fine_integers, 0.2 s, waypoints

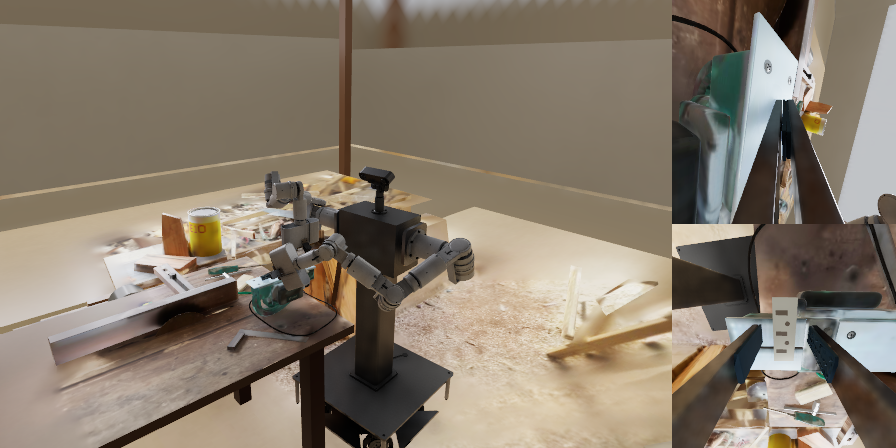R 361 -103 175, 0 0 -100, 99 -12 0, 47. L 514 -141 169, 19 -84 -51, 11 -49 86, 0. Base. Camera 1426 1078 930, -69 -64 -34, -68 73 0
36131,-10273,17495,23515,20794,24,4686,51450,-14060,16909,20921,2362,1364,0,0,0,0

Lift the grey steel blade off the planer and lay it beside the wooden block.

36049,-10261,17399,23562,20708,44,4567,51449,-14044,16908,21025,2402,1305,0,-34,-8,-11
